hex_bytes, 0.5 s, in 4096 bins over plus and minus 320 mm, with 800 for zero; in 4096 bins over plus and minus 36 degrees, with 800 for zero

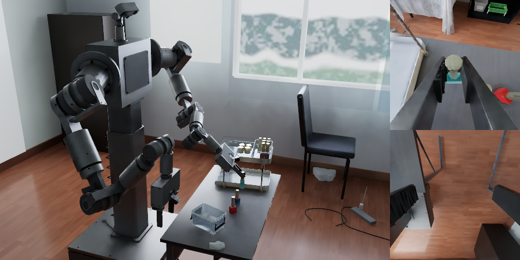R -110 803 1249, -4 100 -1, -35 -2 -94, 96. L 235 864 1719, 69 71 -11, -16 0 -99, 16. Camera 1004, 0 34 94, 100 0 0

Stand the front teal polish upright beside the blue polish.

80080080080080080000670F7C98D9802801800E34
